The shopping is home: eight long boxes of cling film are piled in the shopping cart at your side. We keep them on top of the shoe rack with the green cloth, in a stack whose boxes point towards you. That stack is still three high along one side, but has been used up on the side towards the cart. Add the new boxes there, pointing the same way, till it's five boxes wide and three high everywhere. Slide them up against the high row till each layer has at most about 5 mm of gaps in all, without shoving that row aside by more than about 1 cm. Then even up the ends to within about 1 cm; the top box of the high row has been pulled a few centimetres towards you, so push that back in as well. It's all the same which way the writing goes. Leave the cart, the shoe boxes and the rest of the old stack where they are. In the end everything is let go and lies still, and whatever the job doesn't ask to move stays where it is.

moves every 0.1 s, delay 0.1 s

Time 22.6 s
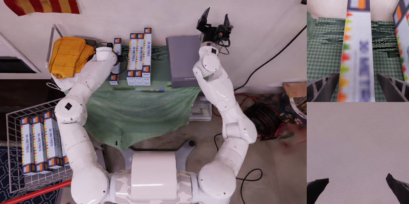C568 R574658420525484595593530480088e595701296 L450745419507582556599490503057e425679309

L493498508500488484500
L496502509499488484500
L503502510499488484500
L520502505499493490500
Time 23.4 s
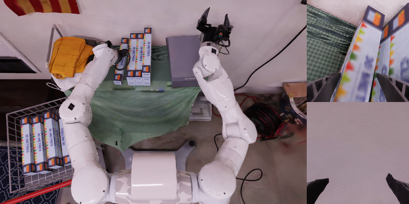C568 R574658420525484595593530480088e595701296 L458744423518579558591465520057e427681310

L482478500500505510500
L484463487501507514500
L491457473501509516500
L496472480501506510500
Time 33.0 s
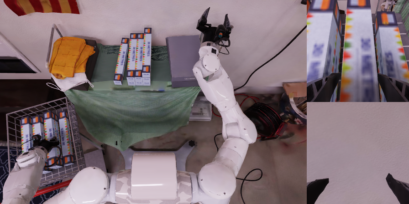C568 R574658420525484595593530480088e595701296 L361771304484579559596499526057e394673207

L498499501
L498499501
L498499501
L498499501
L498499501
L498499501
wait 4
L500500500500499500460
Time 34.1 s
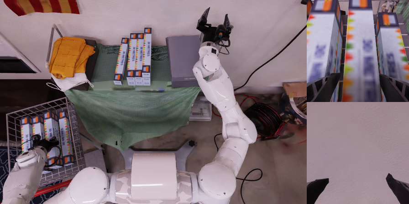C568 R574658420525484595593530480088e595701296 L360771305484579559596500527057e394673207

L500500500500499500460
L501500500500500500460
L501500500500500500463
L501500500500500500465
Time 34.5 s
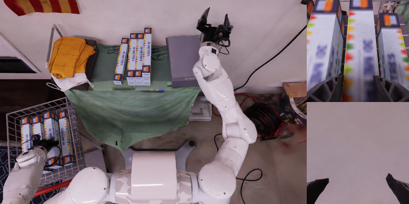C568 R574658420525484595593530480088e595701296 L360771305483579559596500528037e394673207

L501500500500500500465
L501500500500500500465
L501494500
L501488500
L500466500
L500448499
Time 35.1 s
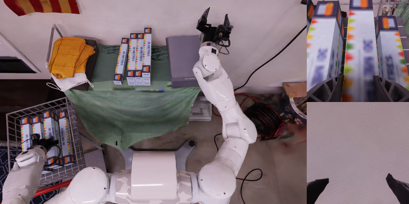C568 R574658420525484595593530480088e595701296 L360765305483579558596500528037e396671205

L506439502502502500490
L512440502503503500490
L527448507505506500490
L539456511506508501490
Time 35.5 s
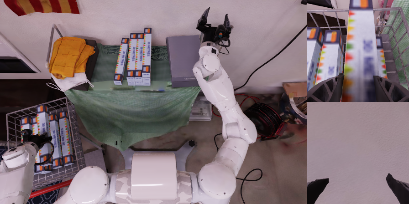C568 R574658420525484595593530480088e595701296 L365742307485577562597500524037e402667198

L548463513507510501490
L549465513508510501490
L549465514508510500490
L550464515508510500490
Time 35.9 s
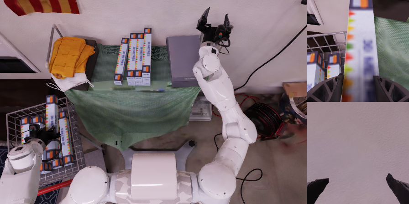C568 R574658420525484595593530480088e595701296 L384728312493570571599499511037e407666192

L550464515508510501490
L550465514508510501490
L528478508505506501490
L508492503
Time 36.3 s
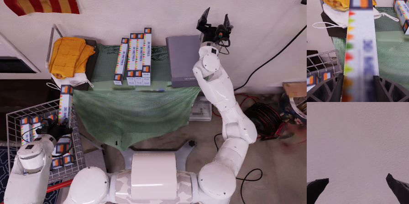C568 R574658420525484595593530480088e595701296 L402716318502563578600500498037e409668190

hold
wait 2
L503498505
L507496510
L517494519
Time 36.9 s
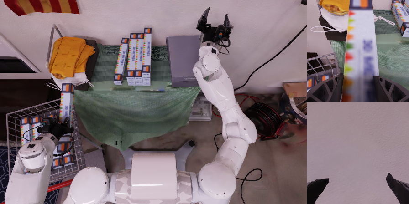C568 R574658420525484595593530480088e595701296 L402716319501563578600500499037e407668192

L524492526
L528491529
L527491529
L527492530
